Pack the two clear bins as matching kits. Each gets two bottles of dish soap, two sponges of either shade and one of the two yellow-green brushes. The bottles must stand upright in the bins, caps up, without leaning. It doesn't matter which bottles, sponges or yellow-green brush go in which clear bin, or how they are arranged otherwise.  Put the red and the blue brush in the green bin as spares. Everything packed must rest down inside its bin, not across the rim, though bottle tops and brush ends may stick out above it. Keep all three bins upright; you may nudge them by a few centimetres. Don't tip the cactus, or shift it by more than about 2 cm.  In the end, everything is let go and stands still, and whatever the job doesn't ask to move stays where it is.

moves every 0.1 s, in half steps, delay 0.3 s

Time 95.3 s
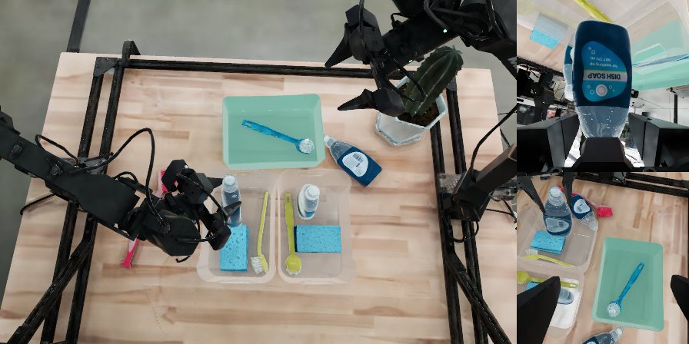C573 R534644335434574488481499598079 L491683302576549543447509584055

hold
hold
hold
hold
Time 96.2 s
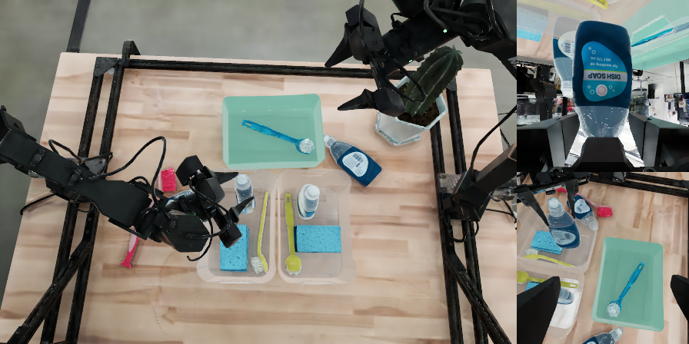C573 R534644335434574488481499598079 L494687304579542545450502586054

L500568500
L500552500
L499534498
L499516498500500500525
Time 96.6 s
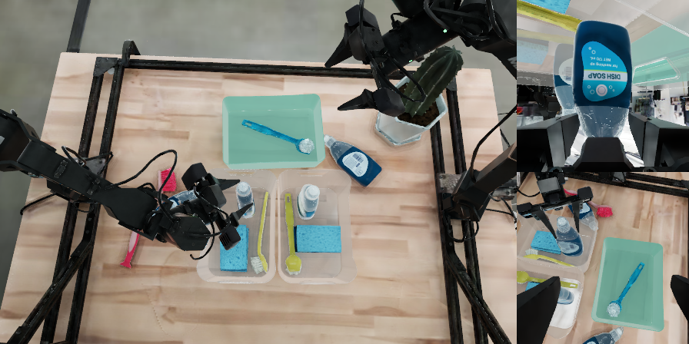C573 R534644335434574488481499598079 L494702304580542544451502587054

L500506500500500500525
L500500500500500500521
hold
hold
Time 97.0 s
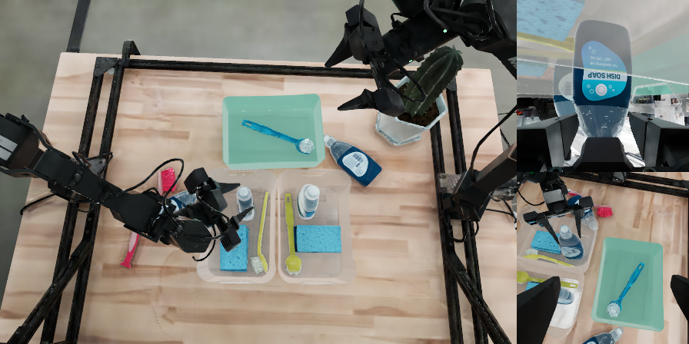C573 R534644335434574488481499598079 L494706304580542544451502587074

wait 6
L481486492494500502500
L463470486490500503500
L431474478469498509500
L409486475451496516500
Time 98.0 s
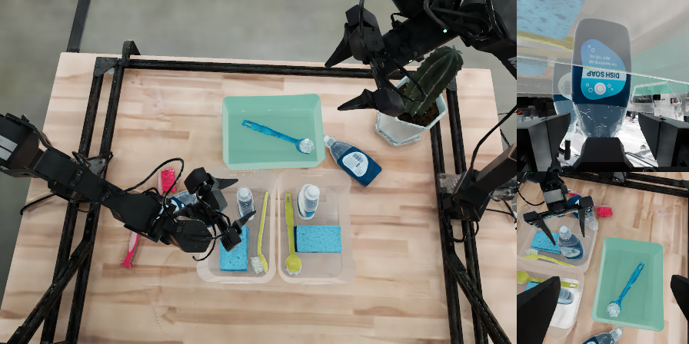C573 R534644335434574488481499598079 L493705304580542543451503587078

L402506473442486523500
L406522475441480529500
L406526472445474531487
L404528466448472531487
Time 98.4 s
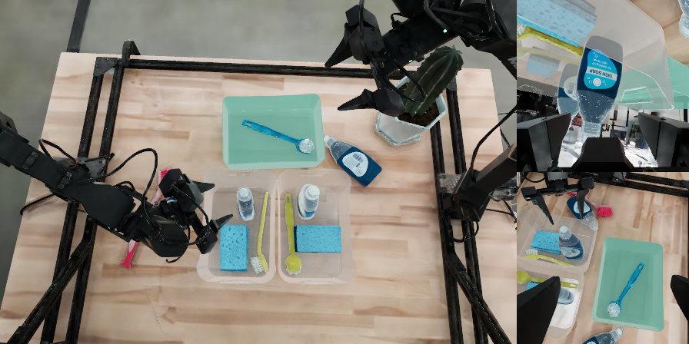C573 R534644335434574488481499598079 L477702299573561532446522581078

L401524461455474533478
L398524461459474532485
L396524462462474535489
L396526465463472537500
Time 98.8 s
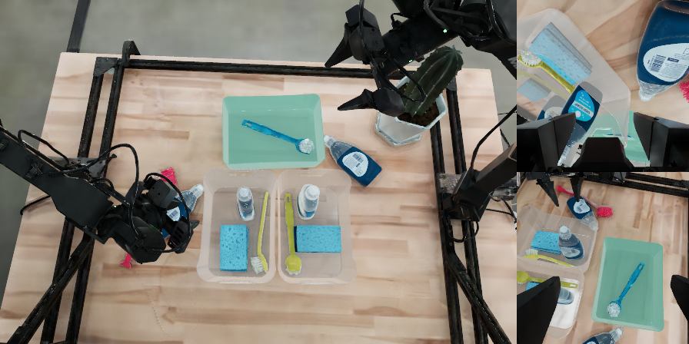C573 R534644335434574488481499598079 L457707293552584518426534558060

L398528471464472539500
L398528471465472540500
L417522479472476535500
L434516488478484527500
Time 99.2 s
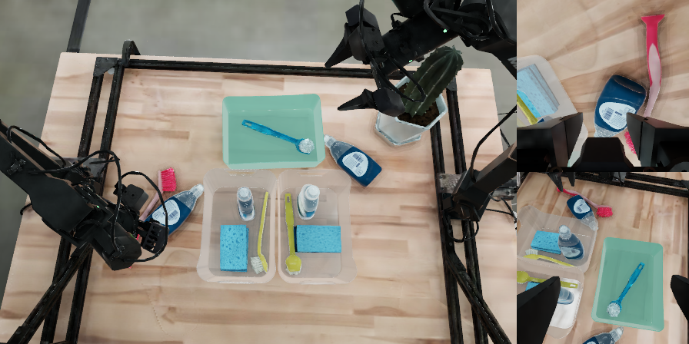C573 R534644335434574488481499598079 L437712285528596502410525534049

L466508496487492513500
L487502500495498504500
hold
hold
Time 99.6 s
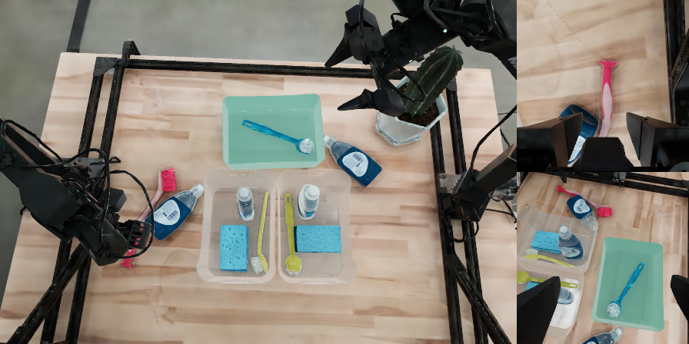C573 R534644335434574488481499598079 L423715282510599489403512519049

hold
L503530500503498500500
L507558499507498499500
L509574498
L510574497
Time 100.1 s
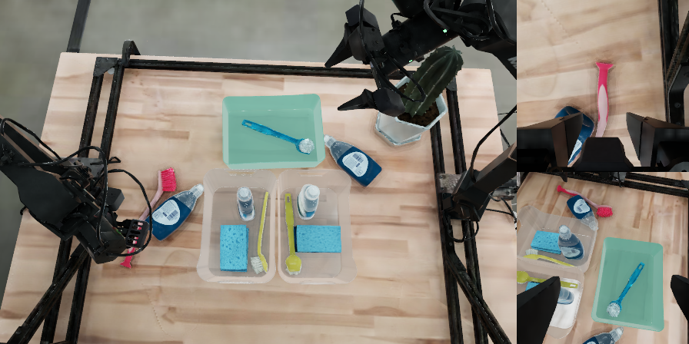C573 R534644335434574488481499598079 L423716283510599489403512519049

L507558499
L504538499
L502520499500500500473
L498510501501500502473
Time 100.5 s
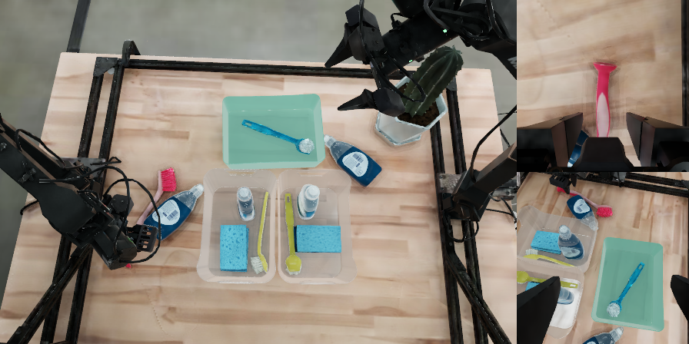C573 R534644335434574488481499598079 L425730282511599492403513518049

L500504500500500500462
L500502500500500500476
L500500500500500500484
L498500501498500501484
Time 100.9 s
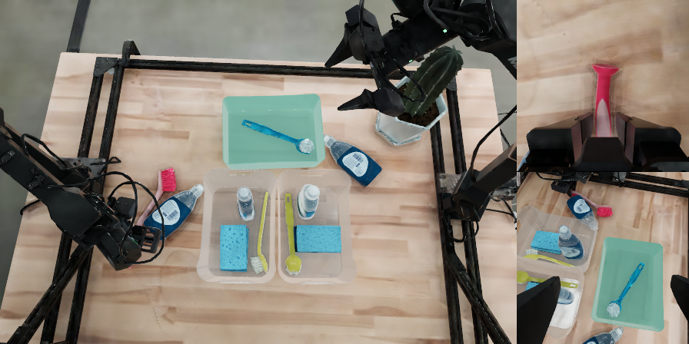C573 R534644335434574488481499598079 L425732282511599492402512519017

L498502501500500500484
hold
hold
hold
hold
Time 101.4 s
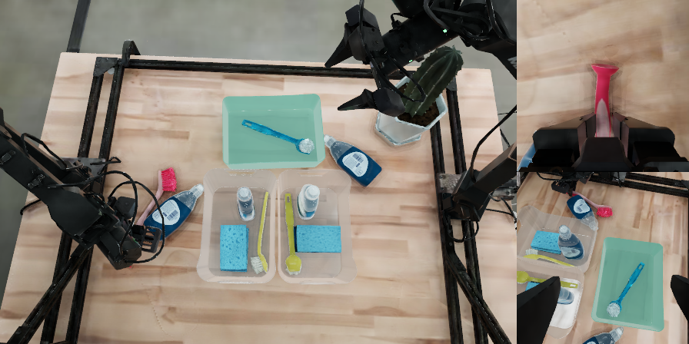C573 R534644335434574488481499598079 L425732282511599492403512519017

hold
L501476502
L504454505501502502490
L519432518506506501490
L533424532508510501490
L559424555504518499490
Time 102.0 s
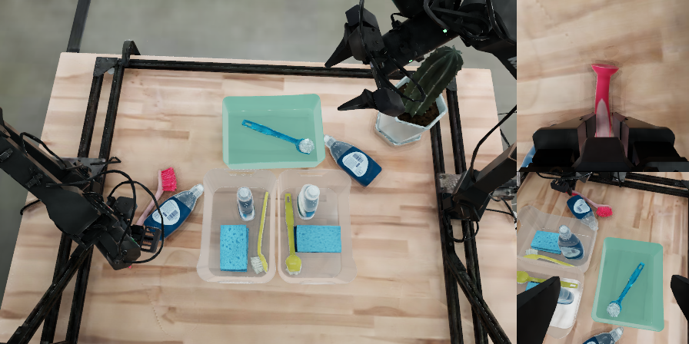C573 R534644335434574488481499598079 L425728283510599493402512519017

L574430577502524499490
L582440588497528500490
L585446591493530501490
L589456593490524503490
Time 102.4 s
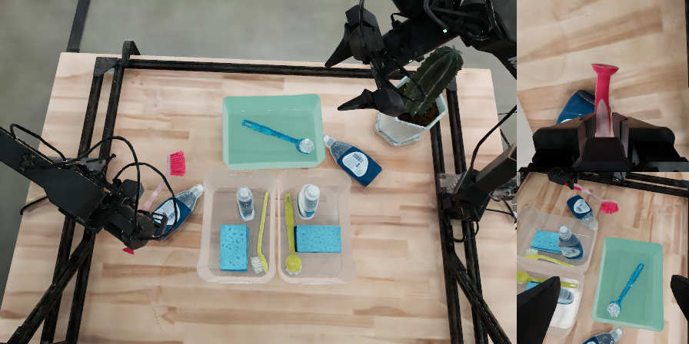C573 R534644335434574488481499598079 L436714293510599495405511530017

L593460595487520503490
L595470593485518504490
L596474595485518504490
L598486591493524498490
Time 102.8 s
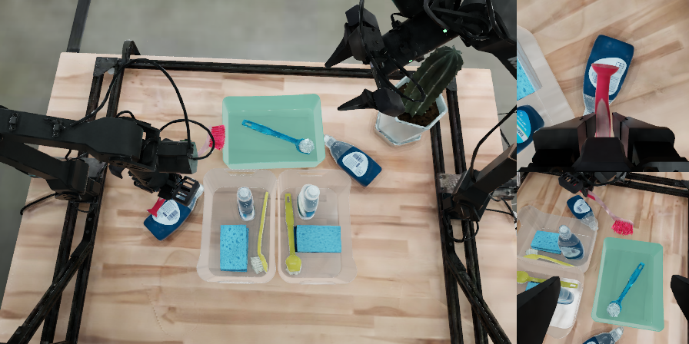C573 R534644335434574488481499598079 L454705312506599486411512544017

L599496590501530492490
L603518579507532492490
L605532575509530495490
L585540553506520501490
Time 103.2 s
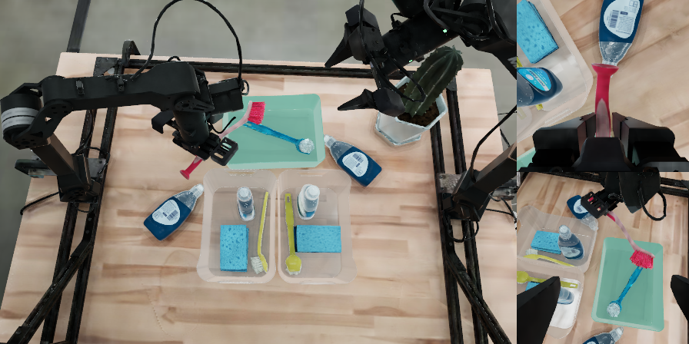C573 R534644335434574488481499598079 L474703330504598479419516557017

L570536537504514502490
L536520517502506503490
L512506506
hold
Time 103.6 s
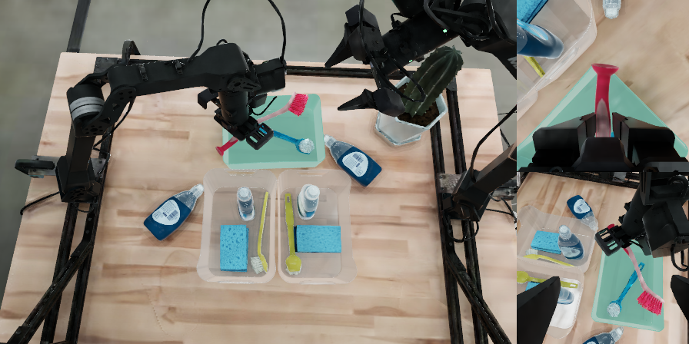C573 R534644335434574488481499598079 L492711342502598482429514569017

hold
hold
hold
L505524496
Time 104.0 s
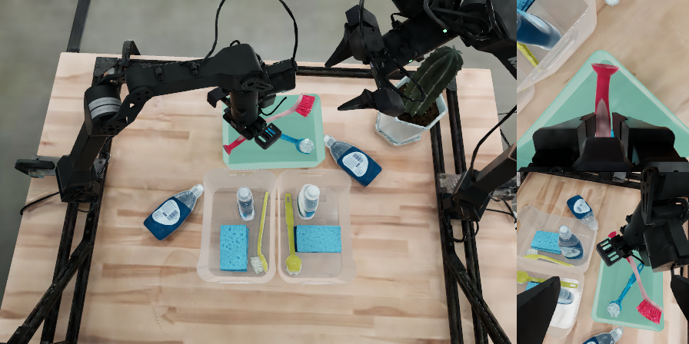C573 R534644335434574488481499598079 L493711342500598482430513570017

L506550495
L505566493
L506568495
L505552496
L505536496
L503516498500500500515
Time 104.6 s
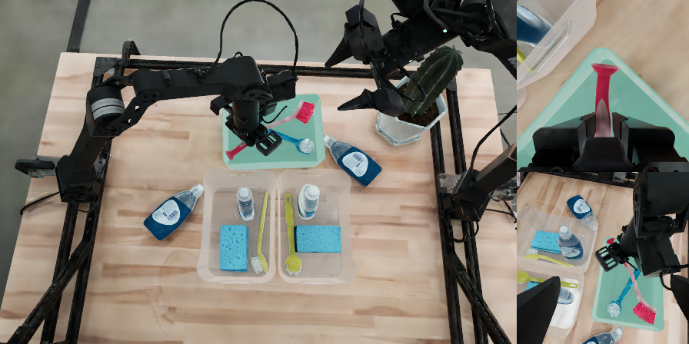C573 R534644335434574488481499598079 L494723341500598482430513570017

L500506500498500501515
L500500500498500501513
hold
hold
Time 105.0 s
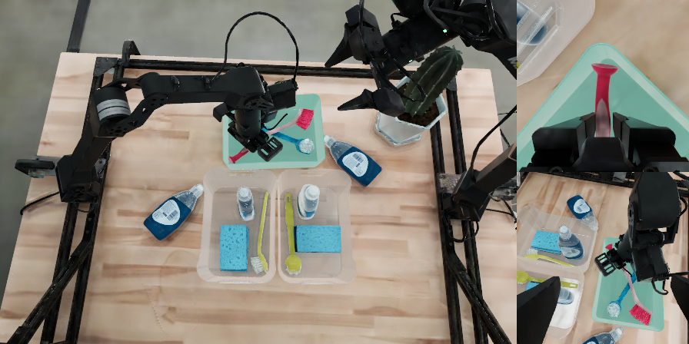C573 R534644335434574488481499598079 L494727341500598482430513570029

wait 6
L494472499500500497500
L488444497
L467416480506498488500
L450402463509498480500
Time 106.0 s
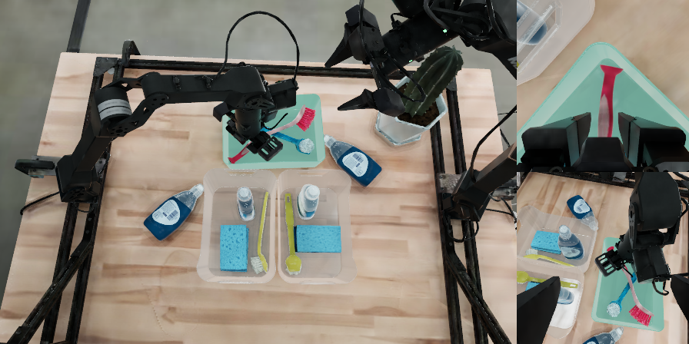C573 R534644335434574488481499598079 L494726341500598482430513570031

L435414447516496472505
L427428440518492468505
L417460431522490470531
L412482427526488472529
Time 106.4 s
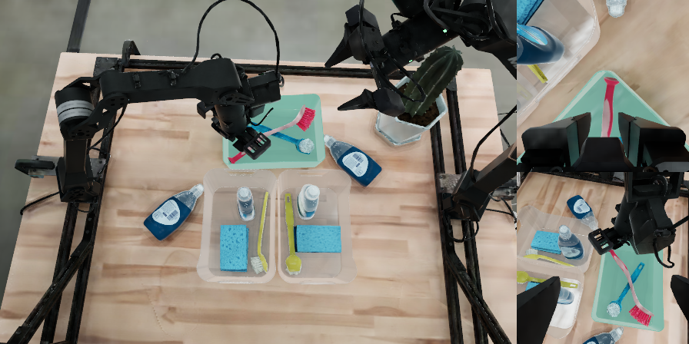C573 R534644335434574488481499598079 L485707335512598488431517570032

L408516422527492479534
L409536421524494481519
L412554424522496485510
L417562428521498488500
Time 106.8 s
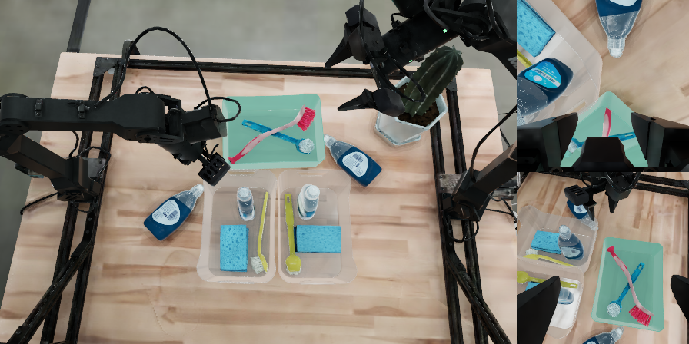C573 R534644335434574488481499598079 L468703320532595507430519569069

L439550446517498489500
L458534460513498490500
L479514481507498492500
L493506495
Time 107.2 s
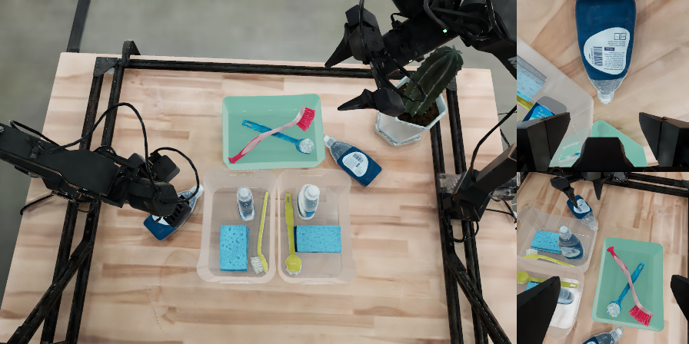C573 R534644335434574488481499598079 L451713305539590521430514570079

L501500502
hold
hold
hold
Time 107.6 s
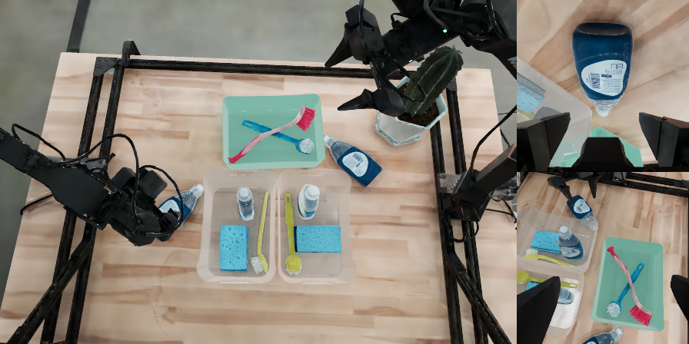C573 R534644335434574488481499598079 L449715303542588524430514570079

L511524507
L522548515502500499500
L528566519
L528568516
L522554511
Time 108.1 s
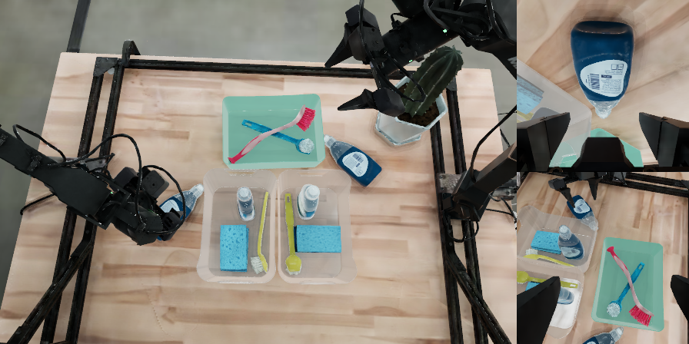C573 R534644335434574488481499598079 L451720305542587524430514570079

L513536507
L507516502502500499460
L500506500500500500460
L500500500500500500460
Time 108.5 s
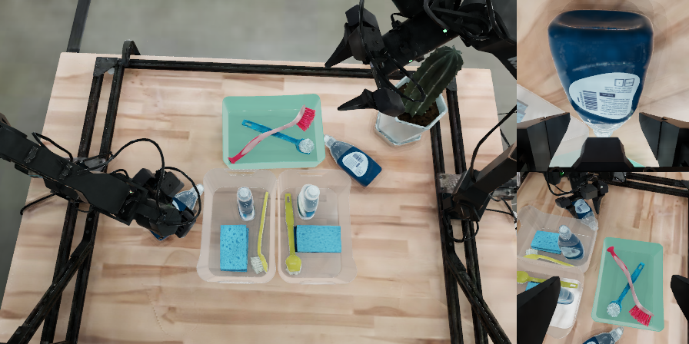C573 R534644335434574488481499598079 L455730307542587524430514570079

L498500501500500500460
L500500500500500500460
L498500501500498500460
hold
